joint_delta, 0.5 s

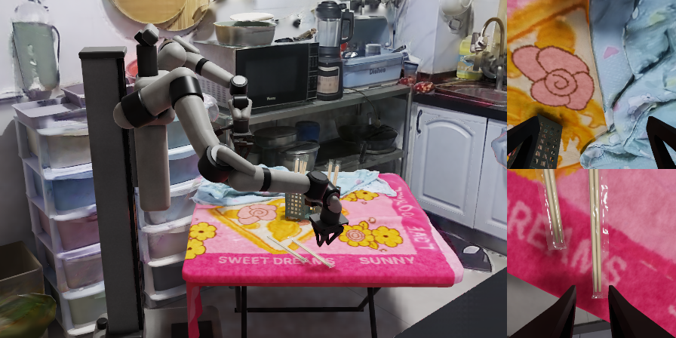R joints -28 43 -31 -82 -26 -9 -78, 478 -242 73, -8 24 -97, 95 33 0, 27. L joints -46 85 -58 -129 -45 -48 -58, 291 227 200, -1 1 -100, -1 100 1, 89. Camera 37 -1744 871, 14 93 -34, 99 -15 0

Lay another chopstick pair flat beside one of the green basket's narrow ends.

R504438513585447447518501 L500500500500500500500499
